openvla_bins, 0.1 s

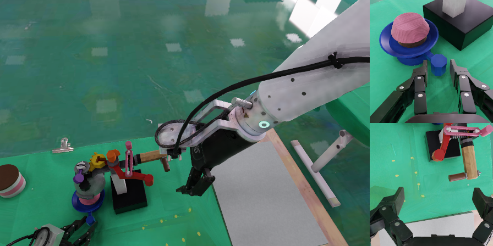R -18 106 524, -49 46 74, -9 -87 49, 96. L -285 298 676, 29 -27 92, 92 33 -19, 33. Camera 763, 7 -65 -75

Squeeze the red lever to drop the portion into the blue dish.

128 128 128 128 128 128 255 127 129 122 128 128 129 90
